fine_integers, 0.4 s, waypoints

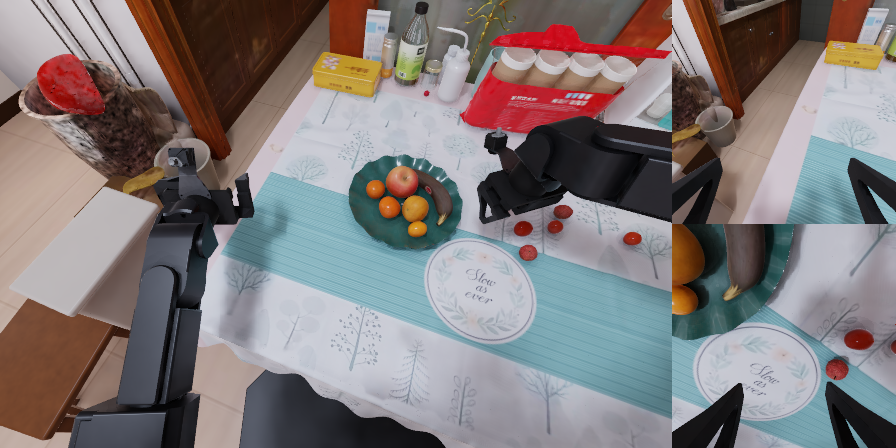R 501 -275 115, 0 -2 -100, 28 -96 1, 63. L 559 235 140, 94 0 -34, 0 -100 0, 99. Base. Camera 217 23 568, 50 0 -87, 0 -100 0
50096,-27456,11510,30947,4427,-92,6327,55915,23494,14021,-25735,-61,-18009,9894,0,0,0

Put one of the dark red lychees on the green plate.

47143,-35229,10264,31002,5682,48,6422,55912,23485,14004,-25746,-70,-18003,9885,0,0,-17
